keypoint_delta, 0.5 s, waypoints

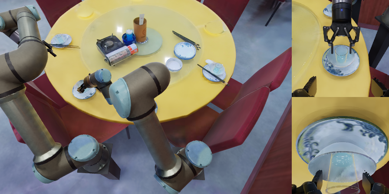R -399 910 634, -64 71 30, -43 0 -90, 66. L -561 771 709, 64 70 -30, -42 0 -91, 87. Camera 979, 1 86 52, 100 -1 0

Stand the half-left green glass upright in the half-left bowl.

R554438475510501520492500481 L500500500498500496502500504
